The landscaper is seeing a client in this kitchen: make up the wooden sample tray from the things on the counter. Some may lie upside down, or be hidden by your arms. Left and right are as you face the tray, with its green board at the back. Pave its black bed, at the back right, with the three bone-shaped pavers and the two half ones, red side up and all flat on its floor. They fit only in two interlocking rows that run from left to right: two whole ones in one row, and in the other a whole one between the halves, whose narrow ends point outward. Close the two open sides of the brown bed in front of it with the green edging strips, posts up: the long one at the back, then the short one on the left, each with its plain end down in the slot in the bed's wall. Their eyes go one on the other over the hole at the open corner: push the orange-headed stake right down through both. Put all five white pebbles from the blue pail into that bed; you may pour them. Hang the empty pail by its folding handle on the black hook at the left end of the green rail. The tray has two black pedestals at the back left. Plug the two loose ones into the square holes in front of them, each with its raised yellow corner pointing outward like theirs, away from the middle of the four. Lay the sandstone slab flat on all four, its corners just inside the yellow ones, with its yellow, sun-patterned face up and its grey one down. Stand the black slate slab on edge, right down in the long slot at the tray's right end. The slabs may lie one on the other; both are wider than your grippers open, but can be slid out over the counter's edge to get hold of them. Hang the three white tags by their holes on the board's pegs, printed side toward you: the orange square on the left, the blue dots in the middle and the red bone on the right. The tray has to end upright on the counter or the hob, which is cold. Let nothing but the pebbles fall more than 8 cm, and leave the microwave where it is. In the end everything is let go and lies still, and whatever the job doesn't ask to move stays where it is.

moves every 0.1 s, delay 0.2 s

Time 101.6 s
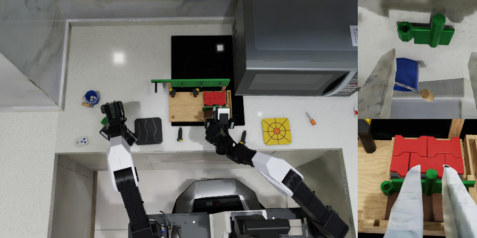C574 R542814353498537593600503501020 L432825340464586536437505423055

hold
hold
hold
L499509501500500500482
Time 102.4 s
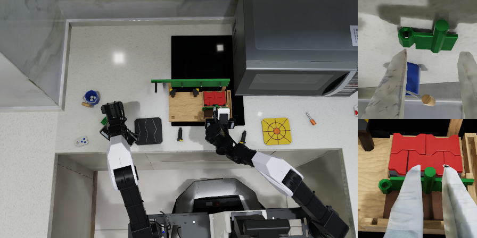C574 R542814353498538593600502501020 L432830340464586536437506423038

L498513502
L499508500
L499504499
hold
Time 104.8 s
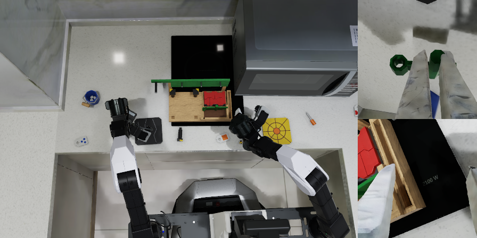C574 R575819348507569572571548448058 L457819342504592538454536419010

R572495494488537529500 L562477509496497472491
R572496494488540528500 L563482508492497472491
R572497494487542528500 L562487506489496473491
R572498494487543527500 L564491505486497473491
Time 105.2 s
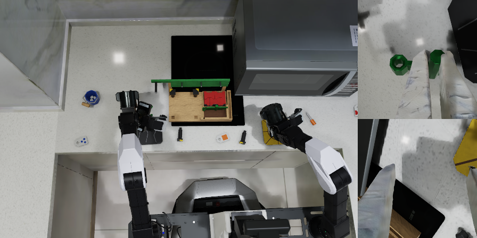C574 R601820345506585552511551415058 L481810346540585534478545413010

R573498495487545526500 L565493504484498473491
R569498496487545525500 L565497505481499475491
R566500496488543523500 L565500505479500476491
R553506498490533517500 L560502505480502479491
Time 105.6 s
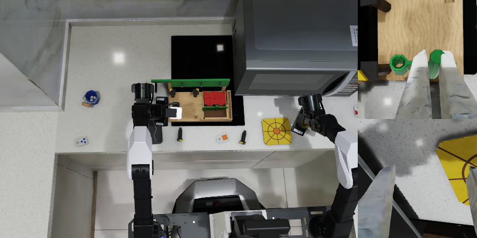C574 R626819342495595531442522421058 L507807347570568519499527404010

R542511498492525512500 L555504504481503482491
R526515500496513506500 L535509503489502490490
R514518500498504502500 L519514501497501497490
R506512502 L509511499
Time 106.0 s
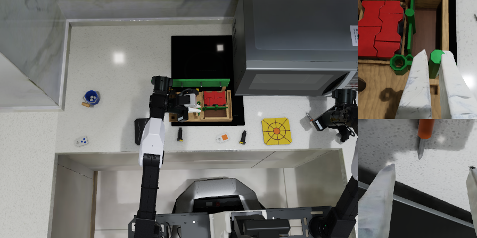C574 R643822342488597523415502447058 L527811349586551502501501400010

R503506504 L505507498
R502501505 L504501499
R501500505 L503497500
R501500505 L502496500
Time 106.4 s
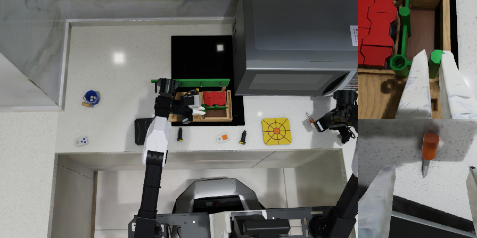C574 R644825341487597521415500447058 L528816349586551502502500400010

R501499505 L502496500
R501500503 L502496500
R501500502 L502496500
L502496500
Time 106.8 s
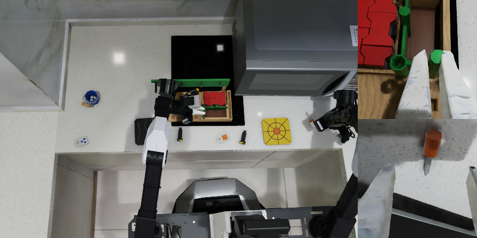C574 R644825342487597522415501447058 L528816349586550502502500400010

L502497500
L501498501
hold
hold
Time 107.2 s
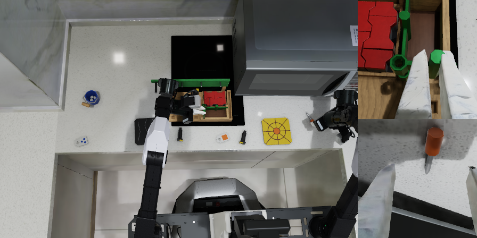C574 R644825343487597523415501447058 L529815349586550502502500400010

hold
L501503500
L502506500
L501508499
L500509499
L500507499
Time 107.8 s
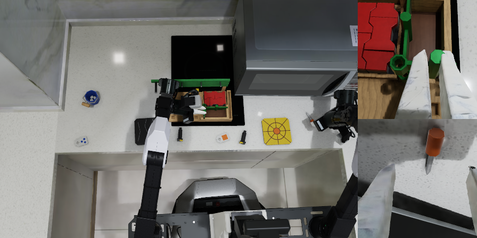C574 R644825343487597523415501447058 L530816349587550502502501400010

L500507500
L500509499
L500508499
L500509499
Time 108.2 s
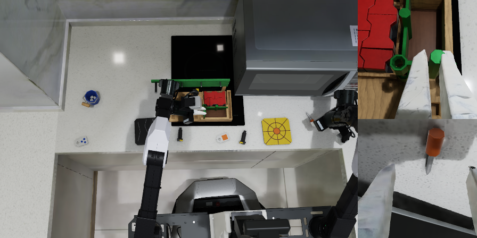C574 R644825343487597523415501447058 L529817349587550503502502400010

L500510500
L500509499
L500510499
L500511499
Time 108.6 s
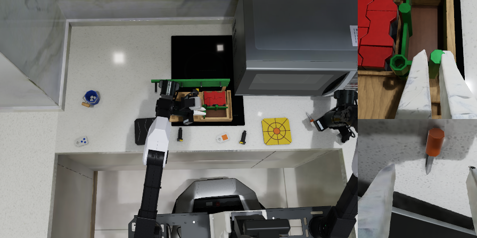C574 R644825343487597523415501447058 L529819349587550503502502400010

L500509499
L500506499
L500504499
L500503499
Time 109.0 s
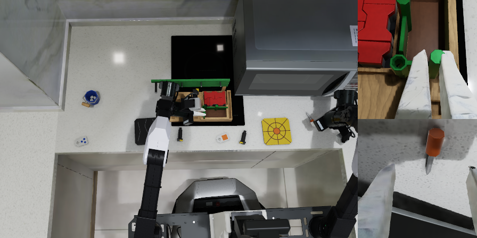C574 R644825343487597523415501447058 L529821349587550502502502400010

L500503499
L500502499
L500502499
L500502499
L500502499
hold
L500502500
